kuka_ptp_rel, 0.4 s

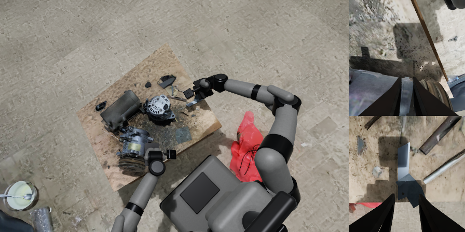R joints -40 61 -50 -91 1 24 -59, 462 -321 46, 5 17 -98, 97 -25 1, 33. L joints -51 43 -78 -117 -46 29 -78, 389 87 66, 14 16 -98, -75 67 0, 16. Camera 196 99 1160, 23 -21 -95, -68 -73 0

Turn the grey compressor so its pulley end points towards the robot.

R: GRIP(32.5)
L: PTP_REL {A1 1.12, A2 -9.55, A3 -0.09, A4 4.08, A5 -1.06, A6 19.53, A7 -6.23}
L: GRIP(0.0)
